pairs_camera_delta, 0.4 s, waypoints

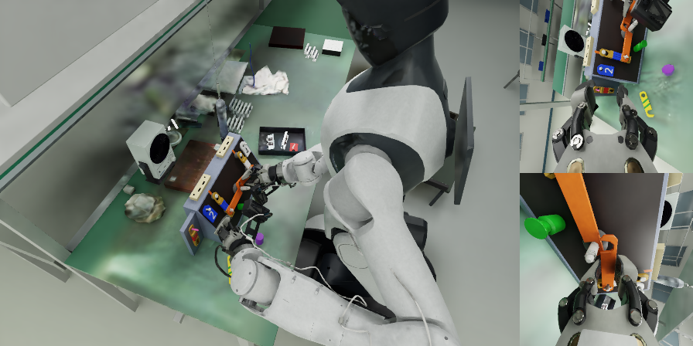R -53 22 1081, -86 17 49, -40 -82 -42, 25. L -89 154 829, -34 -33 88, 74 48 47, 36. Camera 995, 0 -62 -79

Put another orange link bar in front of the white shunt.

R: position x=+5 y=+7 z=+3 rotation rx=+5.5 ry=-2.0 rz=-5.0 grip=-25 | L: position x=+0 y=+0 z=+0 rotation rx=-0.1 ry=+0.1 rz=+0.0 grip=+1
